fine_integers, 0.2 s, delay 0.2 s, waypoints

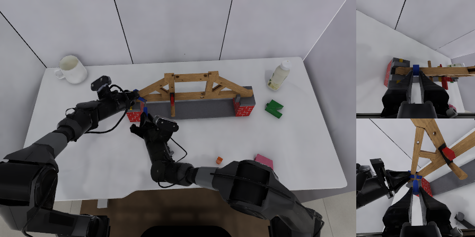R 337 147 150, 91 35 -23, 9 -71 -70, 14. L 416 196 159, 67 -41 -62, 5 -81 59, 14. Camera -5 23 834, 44 2 -90, 1 -100 -2
33747,14721,15011,-19954,4398,-13411,1357,41574,19589,15858,23821,3609,9032,1400

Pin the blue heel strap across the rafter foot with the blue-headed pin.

33334,15716,12611,-19885,5008,-13413,0,41544,19559,15904,23916,3499,9009,0
